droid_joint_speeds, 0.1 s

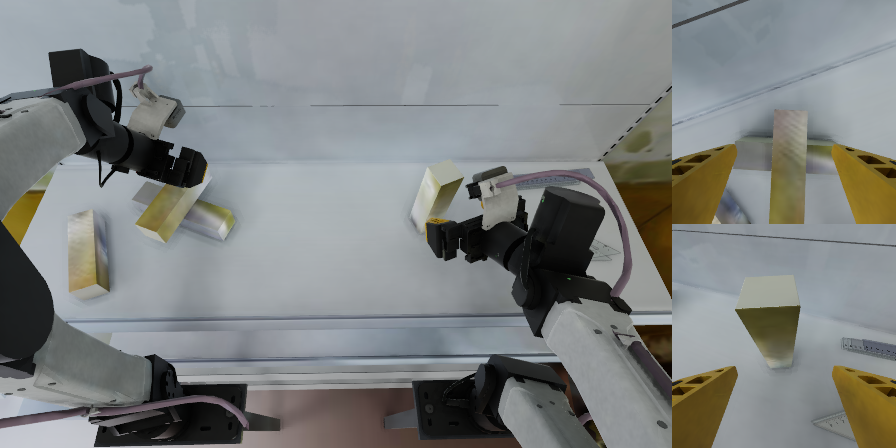R joints -14 51 18 -3 -28 -20, 281 -221 113, 80 30 -53, 35 -94 0, 94. L joints 12 94 68 -39 14 28, 387 275 122, 46 -15 -87, -33 -94 -1, 94. Camera -28 -2 620, 50 -2 -87, -2 -100 1

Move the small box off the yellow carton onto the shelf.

[0.03, 0.13, -0.04, 0.18, 0.00, 0.01, 0.00, -0.01, 0.08, -0.01, 0.06, -0.01, 0.01, 0.00]
